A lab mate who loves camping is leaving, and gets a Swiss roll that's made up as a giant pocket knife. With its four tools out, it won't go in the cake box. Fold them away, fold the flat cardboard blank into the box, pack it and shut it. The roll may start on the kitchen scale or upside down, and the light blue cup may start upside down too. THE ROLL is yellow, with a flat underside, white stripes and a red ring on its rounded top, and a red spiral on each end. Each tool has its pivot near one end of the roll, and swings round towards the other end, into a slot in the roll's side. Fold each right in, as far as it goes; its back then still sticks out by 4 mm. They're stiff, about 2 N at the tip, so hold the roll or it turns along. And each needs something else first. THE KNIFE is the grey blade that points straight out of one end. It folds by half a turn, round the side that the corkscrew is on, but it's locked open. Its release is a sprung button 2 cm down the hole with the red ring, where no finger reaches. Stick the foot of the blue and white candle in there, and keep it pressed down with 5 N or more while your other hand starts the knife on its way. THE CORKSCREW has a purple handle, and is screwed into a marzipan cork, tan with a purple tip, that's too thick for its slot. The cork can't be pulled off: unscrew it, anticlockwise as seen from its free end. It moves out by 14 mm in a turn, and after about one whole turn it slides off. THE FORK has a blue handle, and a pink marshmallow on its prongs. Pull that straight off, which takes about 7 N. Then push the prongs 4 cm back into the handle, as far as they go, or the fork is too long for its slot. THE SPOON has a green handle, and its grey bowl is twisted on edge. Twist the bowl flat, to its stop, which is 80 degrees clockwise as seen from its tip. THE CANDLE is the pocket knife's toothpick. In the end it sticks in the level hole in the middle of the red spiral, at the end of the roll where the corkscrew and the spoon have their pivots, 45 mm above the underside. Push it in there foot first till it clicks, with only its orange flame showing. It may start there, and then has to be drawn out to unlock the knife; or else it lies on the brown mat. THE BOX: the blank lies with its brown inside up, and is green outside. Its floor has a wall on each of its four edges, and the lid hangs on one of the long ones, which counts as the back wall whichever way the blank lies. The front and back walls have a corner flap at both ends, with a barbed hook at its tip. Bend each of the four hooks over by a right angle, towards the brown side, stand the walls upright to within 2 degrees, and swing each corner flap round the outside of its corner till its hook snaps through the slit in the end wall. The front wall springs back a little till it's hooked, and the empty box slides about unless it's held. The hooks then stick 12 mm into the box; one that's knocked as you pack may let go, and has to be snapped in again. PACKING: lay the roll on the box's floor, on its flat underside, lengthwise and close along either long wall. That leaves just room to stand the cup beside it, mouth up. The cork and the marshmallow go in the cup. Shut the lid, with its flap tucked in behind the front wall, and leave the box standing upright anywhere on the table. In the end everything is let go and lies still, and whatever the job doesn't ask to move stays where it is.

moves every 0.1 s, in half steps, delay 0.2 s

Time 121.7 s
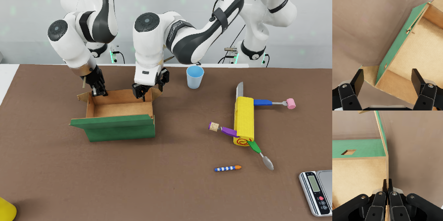C553 R438704421521597509493492599004e430588522 L486692411499600509419505441077e583604473

R496506507 L500532578519456493500
R496506507 L502552559514470493500
R496506507 L501558540508482496500
R498506506 L498554524504490498500
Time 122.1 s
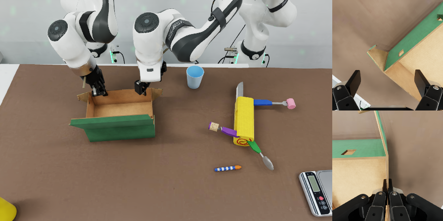C553 R438704421521597509493492599004e430588522 L486695421499598518435513425085e583602475

R498506506 L494546516503494500500
R498506506 L490536512
R498506506 L485530508
R498506506 L484526507
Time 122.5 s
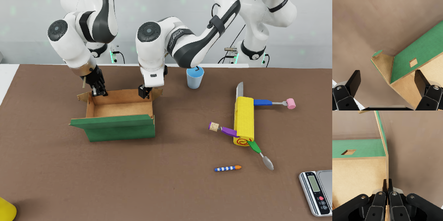C553 R438704421520597509493492599004e430588522 L487703424500598520438515423086e583602475

R498506506 L483526504
R498506506 L483526504
R498506506 L483526504
R498506506 L483524504
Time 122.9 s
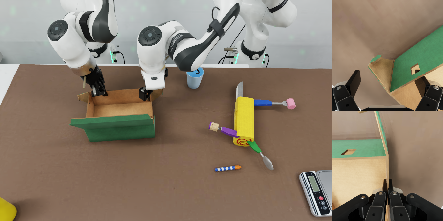C553 R438704421520597509493492599004e430588522 L488706424499598520439515422086e583603475

R498506506 L483518504
R498506506 L483512504
R498506506 L483506504
R498506506 L484504507
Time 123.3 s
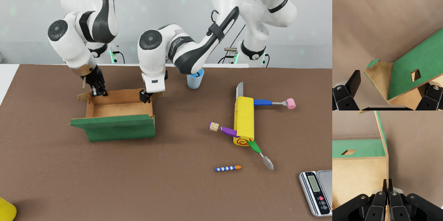C553 R438704421520597509493492599004e430588522 L488709424499598520439516422086e582604474

R498506506 L485504506
R498506506 L486502504
R498506506 L487502503
R498506506 L489502501
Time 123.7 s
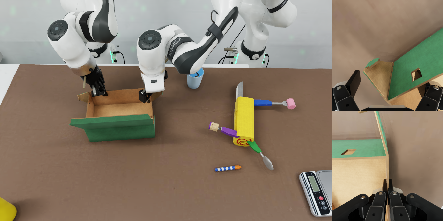C553 R438704421520597509493492599004e430588522 L487709424499598520439516423086e582604474

R498506506 L487502503
R498506506 L487502503
R498506506 L487502503
R498504506 L489502501
R498504506 L489502501
R498506506 L490502499
R498506506 L490500499
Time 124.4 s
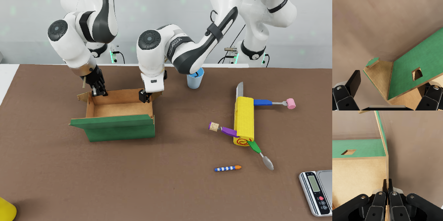C553 R438704421520597509493492599004e430588522 L487709425499598520439516422086e582604474

R498504506 L493500499
R498504506 L496498499
R498504506
R498504506
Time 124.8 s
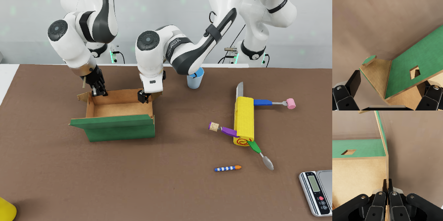C553 R438704421520597509493492599004e430588522 L486710424499598521439516422086e581605473

R498504506
R498504506 L502496501
R498504506 L503498503
R498504506 L503498503
R498504506 L503498503
R498504506 L503498503
R498504506 L498498493500508503500
R498504506 L494498485500516503500
R498504506 L494498479500520506500
R498504506 L495500481498530506500
R498504506 L499500483498538506500
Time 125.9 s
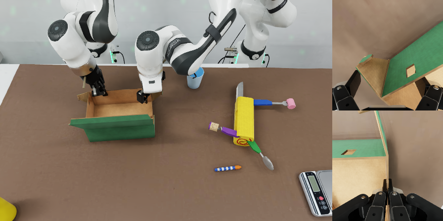C553 R438704421520597509493492599004e430588522 L485709423498598520438515423086e581605473

R498504506 L502498488495546506490
R498504506 L503496490492548506490
R498504506 L506494490491550505483
R498504506 L506494490491550505492
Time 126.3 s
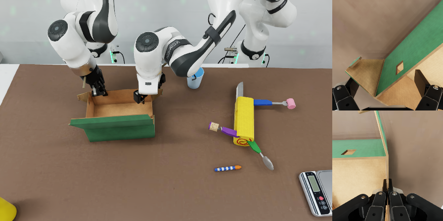C553 R438704421520597509493492599004e430588522 L483709422497598520426511433081e580606472

R498506506 L507492488488552505484
R498506506 L510492488488552505491
R498506506 L512492486488552505482
R498506506 L513490485488552505490
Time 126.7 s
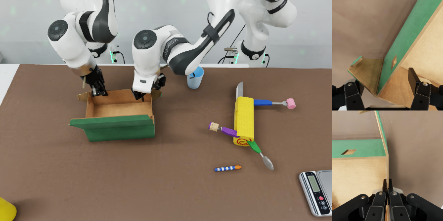C553 R437704421520597509493492599004e430588522 L482708422498598518413507451064e580606472

R499506507 L513490485488552505481
R500506506 L513490485486552507489
R500506506 L514490486488544505485
R500506506 L516492487488538505494
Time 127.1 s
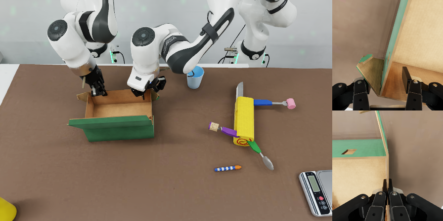C553 R437704421520598509493492599004e430588522 L482708422499599516404504472046e580606472

R502506507 L520492488489528504494
R502506507 L522492490490522502500
R502506507 L522492492492516501500
R502506507 L522492492492512501500
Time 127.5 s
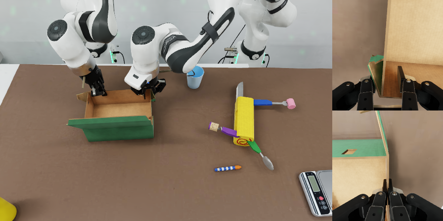C553 R437704421520598509494492599004e430588522 L482707421499599514401501485035e581606472

R502506507 L522492492492510501500
R502506507 L522492492492510501500
R502506507 L521492494492510501500
R502506507 L521492494492510501500
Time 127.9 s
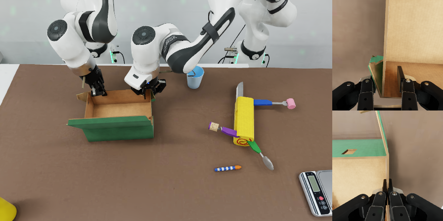C553 R437704421520598509494492599004e430588522 L482707421499599514401501487034e581606472

R502506507 L521492494492510501500
R502506507 L521492494492508501500
R502506507 L521492494492508501500
R502506507 L521492494492508501500
R502506507 L521492494492508501500
R502506507 L521492494492508501500
R502506507 L521492494492508501500
R502506507 L521494494493508499500
R502506507 L515494497494506498500
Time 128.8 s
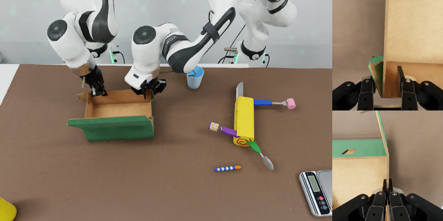C553 R437704421520598509494492599004e430588522 L483707421498599513401500489034e582605472

R502506507 L510498501
R502506507 L503502503
R502506507 L500504503
R502506507 L502504501
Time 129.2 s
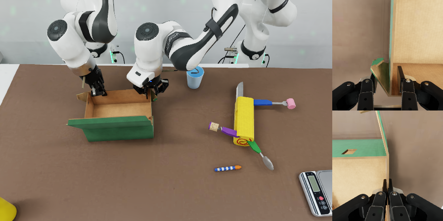C553 R437704421520598509494492599004e430588522 L485706420499599511400500491034e583604473

R502506507 L500504500
R502506507
R502506507
R502506507
R502506507
R502506507
R502506507 L499504502500500500466
R502506507 L499504502500500500466
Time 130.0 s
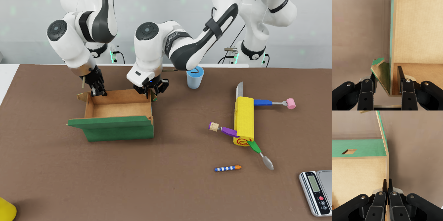C553 R437704421520598509494492599004e430588522 L485706420499599510400500492034e583604473

R502506507 L499502502500500500466
R502506507 L497502500502500501481
R500506503 L506502502503500497493
R500506503 L506502502503500497493
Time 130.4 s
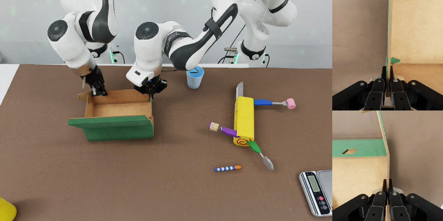C553 R437704421520597510493491599004e430588522 L484706420498600509400499492007e583604473

R500506503 L506502502503500497493
R500506503 L506502502
R500506503 L506502502
R500504503 L506502502
R500504503 L506502502
R500504503 L506502502
R500504503 L506502502
R500504503 L506502502
R500504503 L506502502
R500504503 L506502502
R500504503 L506502502
R500504503 L506502502
R500504503 L504502501
R500504503500500500536 L504502501
R500504503500500500536 L504502501
R500504503500500500536 L504502501
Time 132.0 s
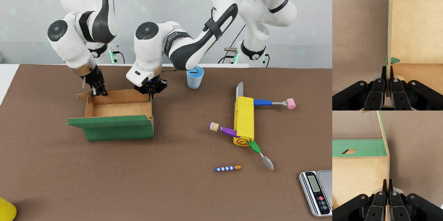C553 R437704421520597510493491599004e430588522 L484706420498600509400499492007e583604473

R501500493496500499525
R501490483492500501511 L497500497
R502486478492500501500 L495500496
R502486478492500501500 L494500498
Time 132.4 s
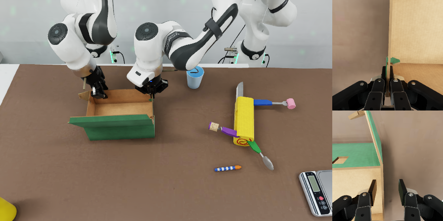C553 R437706424521597514494488599040e430588522 L486707421500599511400501492007e583604473

R502486478492500501500 L494500498
R502486478492500501500 L493500496
R502486478492500501500 L493500496
R501486480492500501500 L493500496
R503486484494498500500 L494500498
R503488490 L494500498
R502490494 L493500499
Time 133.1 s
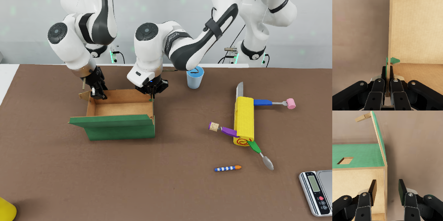C553 R437706422520597512494489599040e430588521 L486707420500599511400501492007e583604473

R503492497 L493500499
R503494497 L493500499
R497466495 L493500499
R491440492 L493500499
R485414490 L493500499
R481398492 L493500499
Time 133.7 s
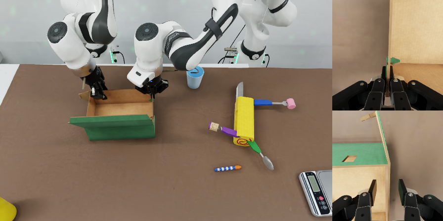C553 R437705421521597511494490599040e430588522 L486707420500599511400501492007e583604473

R474418497496484505509 L493500499
R472444502498470506509 L493500499
R471470504499456507517 L494500500
R471482507502448507509 L494500500
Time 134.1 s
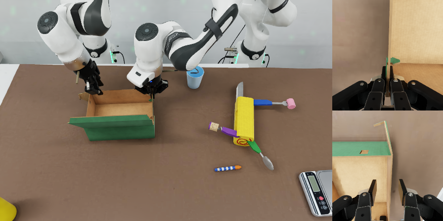C553 R435694419521597511491490599044e430588524 L486707420500599511400501492007e583604473

R472488502502446507516
R473488498503446505509
R475492495505444504516
R478492495506444502509
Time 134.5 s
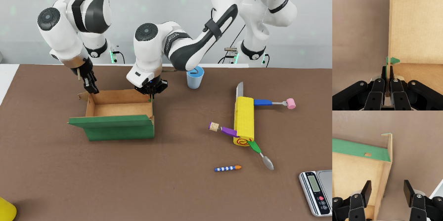C553 R430691420512598514470490595061e430588524 L485707420500599511400501492007e583604473

R480494493507444501517
R481494495507444501510
R484520497507450501513
R490544499506456502505
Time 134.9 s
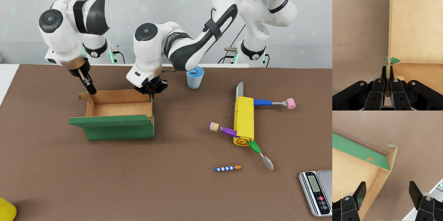C553 R425691419504598518447487584077e428587521 L485707420500599511400501492007e583604473

R497542500504470501500
R504554501503480500500
R506556502501488498500
R505556504500490497500
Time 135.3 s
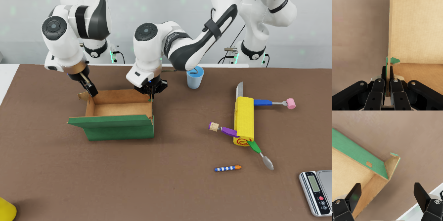C553 R422695419499598520434484573086e426586517 L485707420500599511400501492007e583604473

R503550505500492497500
R502542504500492500500
R503536503500492500500
R503530500500494500500
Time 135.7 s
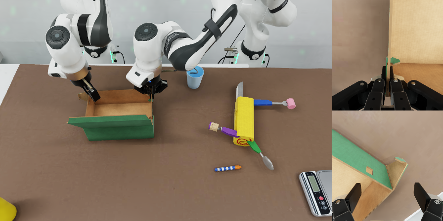C553 R423702419499598521432484572086e424586514 L485707420500599511400501492007e583604473

R504528498
R503526500
R503528500
R503524500
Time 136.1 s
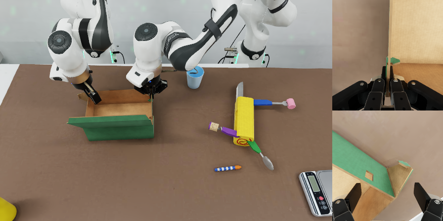C553 R423705419499598521431484571086e423586512 L485707420500599511400501492007e583604473

R502518501
R502512501
R500510500
R500508500
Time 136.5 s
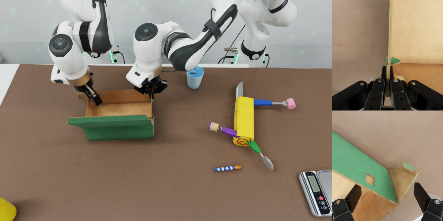C553 R423708419500598521431485570086e422586510 L485707420500599510400500492007e583604473

R500508500
R502508501
R502508501
R500506503
R500506503
R499506502
R499506502
R499504502
R499504502
R499504502
R499504502
R499504502
R499504502
R500504503
hold
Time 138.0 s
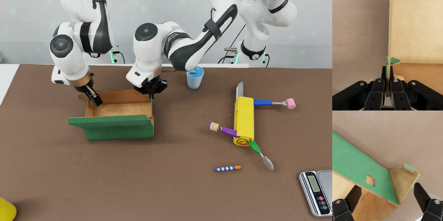C553 R423708418499598521430484570086e422586510 L485707420500599510400500492007e583604473

hold
hold
hold
hold
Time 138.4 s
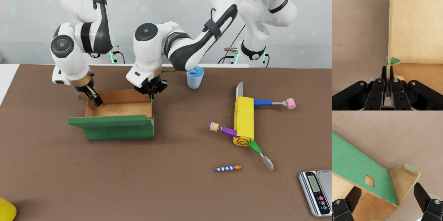C553 R423709419499598521430484570086e422586510 L485707420500599510400500492007e583604473

R501498493500486497500
R500498487500472494500
R502498486498460490495
R504496485496456489495
R507494488496454489489
R508492491496454489494
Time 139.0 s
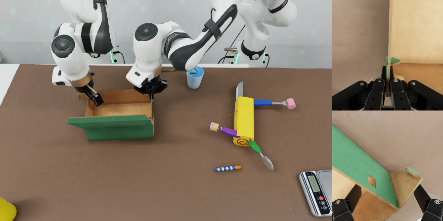C553 R423709418498598520423486562084e422586510 L485707420500599510400500492007e583604473

R508490494496454489487
R505488497493454489492
R504488495493454489484
R503488500492454491491
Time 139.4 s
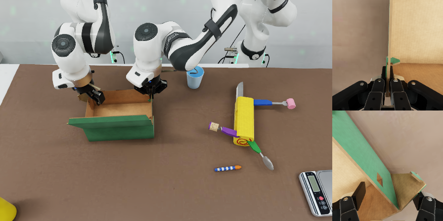C553 R423709417498598518411490544072e421586510 L485707420499599510400500491007e583604473

R503486503492454491483
R502486504492452491490
R503484505491452492481
R503482505491454492489
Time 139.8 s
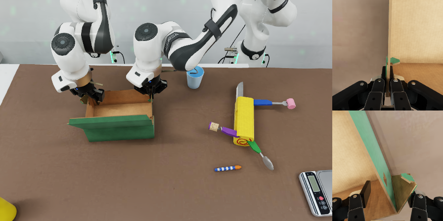C553 R423709415499599516403495524055e421586510 L485707420499599511400500491007e583604473

R502480507492460494486
R501480508492468494494
R499482507494476495494
R499482507495484496500
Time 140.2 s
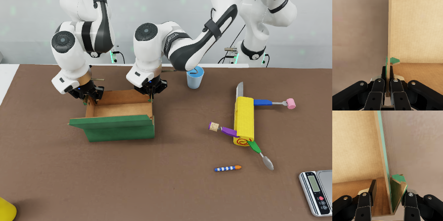C553 R423708415499599513400498503038e421586511 L485707420500599511400500491007e583604473

R502482507495490496500
R502484507495492496500
R502484507494494498500
R502484507494496498500
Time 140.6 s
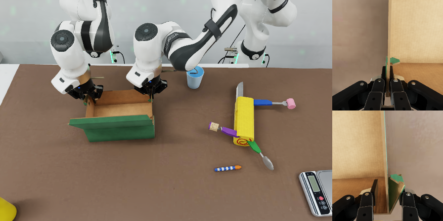C553 R422708415499599513400499497035e421586512 L485707420500599511400500491007e583604473

R504484508497496497500
R504484508497496497500
R504484508497496497500
R504484508497496497500
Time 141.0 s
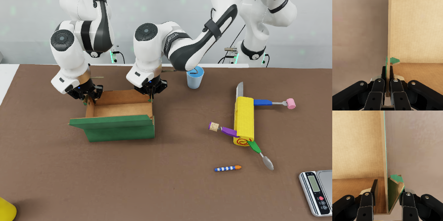C553 R422708415499599512400499496035e421586512 L485707420500599511400500492007e583604473

R504484508497496497500
R504484508497496497500
R506484508
R506488508
R506494508
R506498508
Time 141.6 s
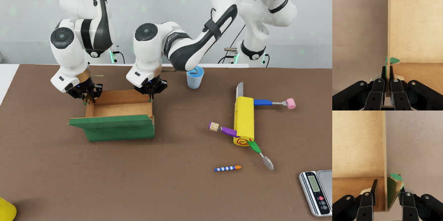C553 R422707415498599511400499494035e422586514 L485707420500599511400500492007e583604473

R508500506
R508502506
R508502506
R508502506
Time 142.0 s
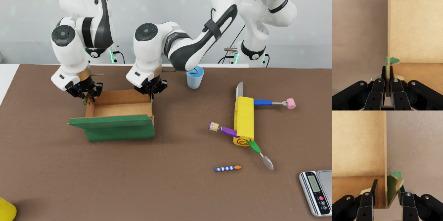C553 R422706415497599510400498494035e422586515 L485707420500599511400500492007e583604473

R508500506
R508500506
R506500505
R506500505
R506500505
R506500505
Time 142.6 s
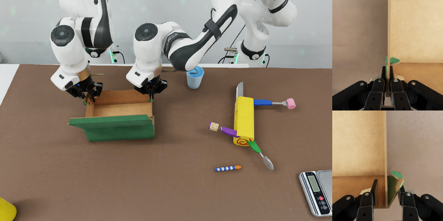C553 R422706415498600510400499494035e422586515 L485707420500599511400500492007e583604473

R506500505
R506500505
R505500504
hold
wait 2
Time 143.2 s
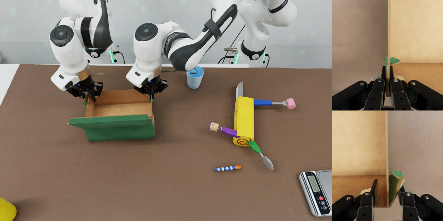C553 R423706416500599510400500494035e422586515 L485707420500599511400500492007e583604473

hold
R501500498500500500466
R501500498500500500466
R501500498500500500466
R501500498500500500481
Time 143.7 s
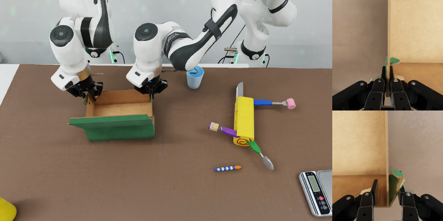C553 R423706416500599511400500494027e422586515 L485707420500599511400500492007e583604473

R501500498500500500494
R501500498500500500494
R501500498500500500494
hold
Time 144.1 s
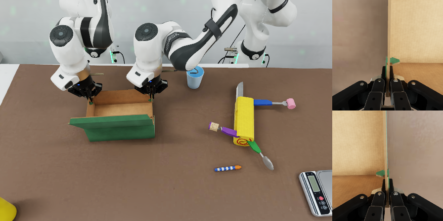C553 R423706416500599511400500495006e422586515 L485707420500599511400501492007e583604473

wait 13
R501500498500500500534 L498498499499498502533
R501500498500500500534 L498498499499498502533
R501500498500500500534 L498498499499500502533
R498500499500500500522 L504500501501502498523
R496500499500500500510 L507504504501502498511
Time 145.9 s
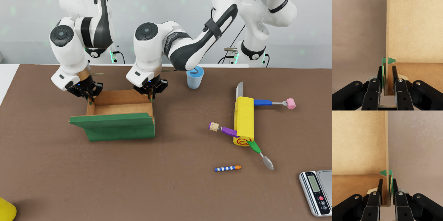C553 R423706416500599511400500494024e422586515 L484706420499599510400500491023e583604473

R494500498 L509506505
R494500498 L509508505
R494500498 L509508505
R494500498 L509508505
R494500498 L509508505
R494500498 L509508505
R494500498 L509508505
R494500498 L509508505
R494500498 L509506505
R496500499 L509504502
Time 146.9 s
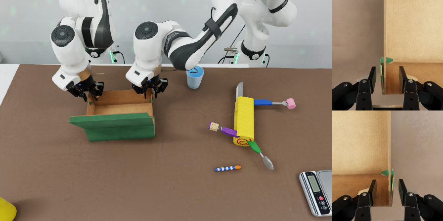C553 R423706416500599511400500494040e422586515 L484706420498600510400499491040e583604473

L507502501
R498472496 L505474497
R500446494 L505446494
R499420492 L505418491
